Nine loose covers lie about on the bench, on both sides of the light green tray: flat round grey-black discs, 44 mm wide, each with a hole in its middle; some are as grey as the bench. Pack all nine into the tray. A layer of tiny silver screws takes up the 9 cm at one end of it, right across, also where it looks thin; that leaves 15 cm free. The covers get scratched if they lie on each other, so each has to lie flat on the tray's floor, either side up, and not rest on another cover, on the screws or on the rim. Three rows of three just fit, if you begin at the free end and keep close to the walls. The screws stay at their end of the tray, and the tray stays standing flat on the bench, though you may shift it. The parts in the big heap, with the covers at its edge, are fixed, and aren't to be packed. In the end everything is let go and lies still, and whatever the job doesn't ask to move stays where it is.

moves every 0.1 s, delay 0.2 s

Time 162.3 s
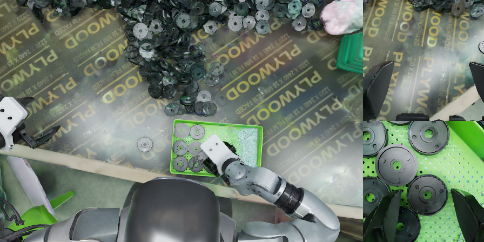C584 R526715254469587538576499565051e575662216 L430671274552570549569499428081e421643207

R498501498
R499495499
R500491499
R500483500
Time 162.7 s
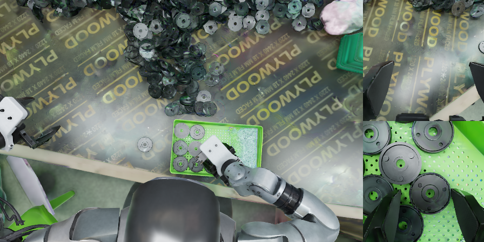C584 R525715253469587537576499565051e575662216 L430671274552570549569499428081e421643207

R500479501
R497476501
R495476500
R490484500499498501500
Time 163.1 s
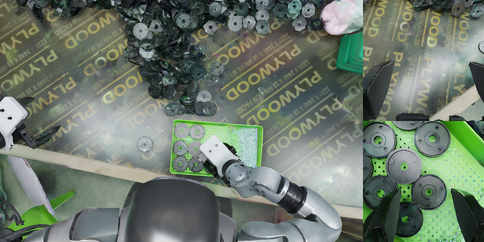C584 R525711253468587537575499566051e576661217 L430671274552570549569499428081e421643207

R486491499498497501500
R484498500499497500509
R485502499498497500509
R485504499498497499505
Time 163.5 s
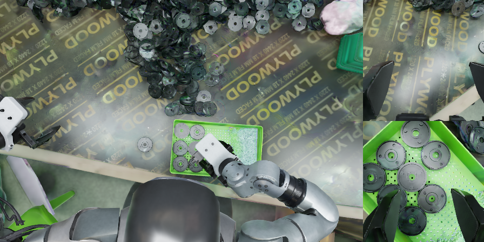C584 R521704254467587537574499567052e574662222 L430671274552570549569499428081e421643207

R486504500499497499500
R484504499499496499500
R485504500499496499500
R484503500499496500500
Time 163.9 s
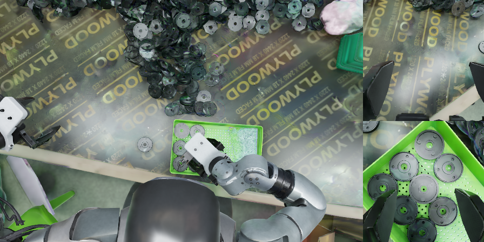C584 R515704254465587536571500571058e570665227 L430671274552570549569499428081e421643207

R486503500498497499500
R486503500499497499500
R485503500499496499500
R484503500499496500500
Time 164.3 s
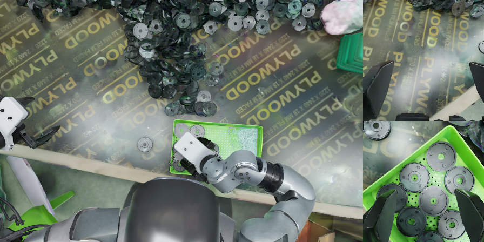C584 R510705255464587534568500573058e566667230 L430671274552570549569499428081e421643207

R484502502499496500500
R484503502499497499500
R485503502500497499500
R484503501499497499500
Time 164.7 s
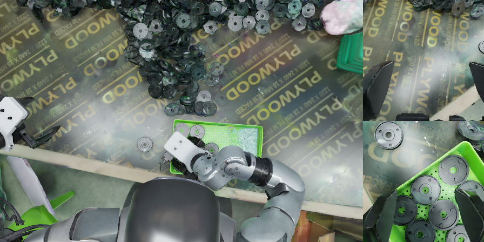C584 R504705255462587532564500577058e561668234 L430671274552570549569499428081e421643207

R485502501500497499500
R485502502500497499500
R485503502500496500500
R484503503500496500500
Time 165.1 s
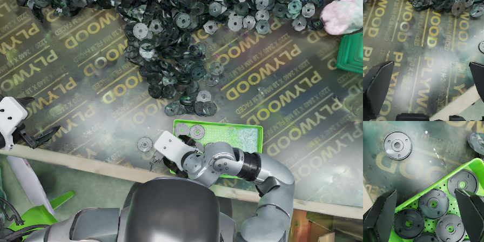C584 R498706255461587530561500579058e555669237 L430671274552570549569499428081e421643207

R484503503500496500500
R484502502500496499500
R485504503500497499500
R486506502
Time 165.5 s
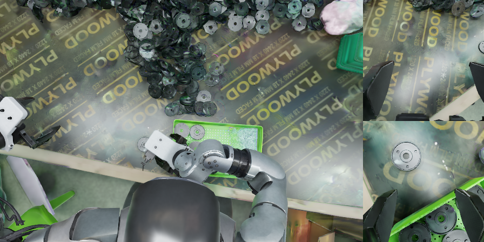C584 R493707256460587529558500582058e551670239 L430671274552570549569499428081e421643207

R488507503501498500500
R488506503
R489505504501498500500
R489505503
